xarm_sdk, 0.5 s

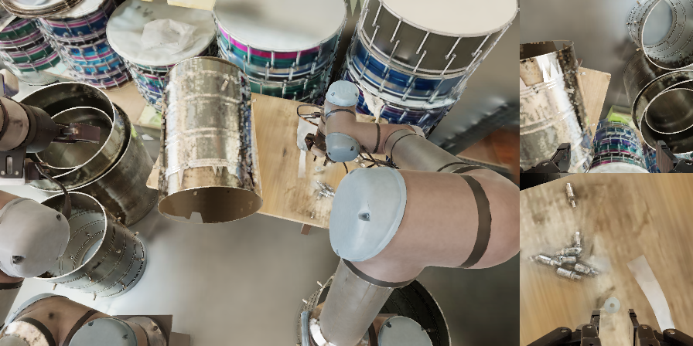R 544 -218 66, 0 -1 -100, 53 85 -1, 30. L 373 360 433, 49 -1 -87, 1 100 -1, 87. Camera 4 -4 954, 48 -1 -88, -1 -100 1
right.set_servo_cartesian([543.8, -217.8, 66.3, -179.6, 0.0, 147.9])
right.set_gripper_position(295)
left.set_servo_cartesian([373.1, 359.7, 433.0, -179.6, 29.3, 179.8])
left.set_gripper_position(844)

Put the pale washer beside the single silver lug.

right.set_servo_cartesian([543.7, -218.3, 16.1, -179.7, 0.0, 147.9])
right.set_gripper_position(290)
left.set_gripper_position(850)
